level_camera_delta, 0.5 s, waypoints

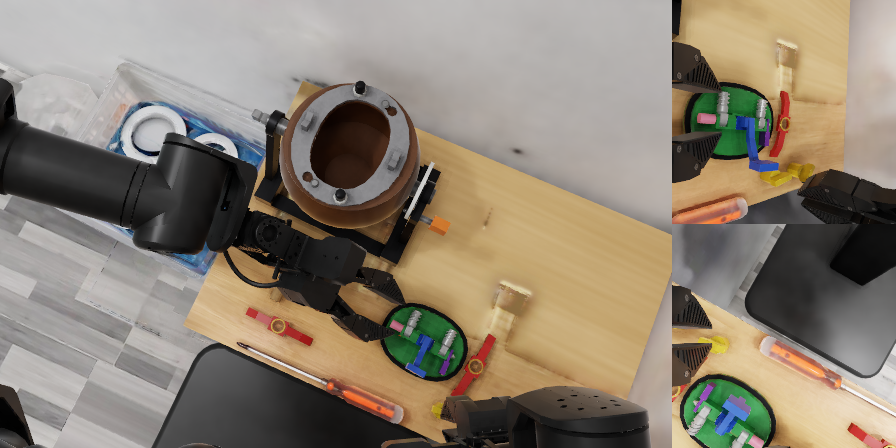R 152 797 -81, -7 100 0, -10 0 100, 14. L 73 830 62, 70 65 -29, -38 -1 -93, 38. Camera 884, 0 97 23, 100 0 0

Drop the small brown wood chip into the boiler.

R500500500500500500501 L468503551502432513501
